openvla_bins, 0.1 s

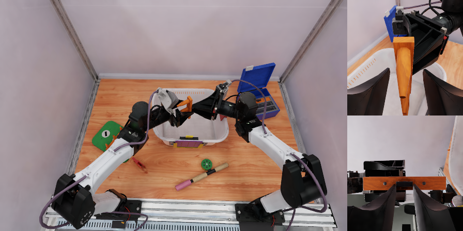R 86 -32 786, -94 -29 19, 2 50 86, 25. L 51 -30 769, 88 -43 21, 47 76 -44, 51. Camera 970, -1 -51 -86

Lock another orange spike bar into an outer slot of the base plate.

128 128 128 128 128 128 0 128 129 129 127 128 128 149
